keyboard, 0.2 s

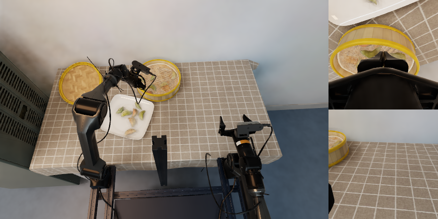R 296 759 365, -5 25 97, 100 -3 6, 100. L -145 831 610, 29 90 34, -80 3 60, 0. Camera 936, -1 88 48, 100 1 0

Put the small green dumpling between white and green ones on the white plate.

L> d26 r6 w36 q7 j1 z24
